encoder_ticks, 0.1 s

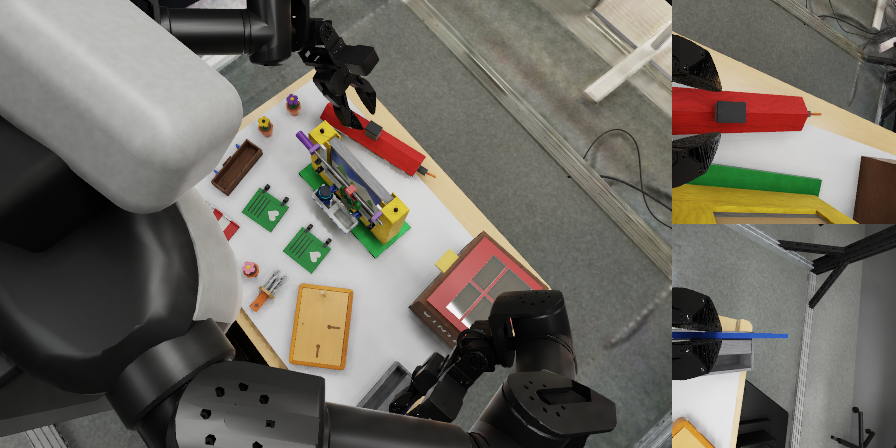R joints -68 -46 119 -61 39 -82 39, 131 -397 147, -70 -11 -71, -16 99 0, 6. L joints -31 30 -46 -68 1 22 -48, 487 124 93, 17 -55 -82, -95 -30 0, 41. Camera 117 -236 1142, 15 19 -97, 78 -62 0
1275,1527,3397,1355,2493,1113,2494,6,1697,2388,1523,1270,2064,2303,1498,41

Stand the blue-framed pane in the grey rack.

1252,1551,3449,1359,2512,1128,2436,0,1697,2388,1523,1270,2064,2303,1498,42
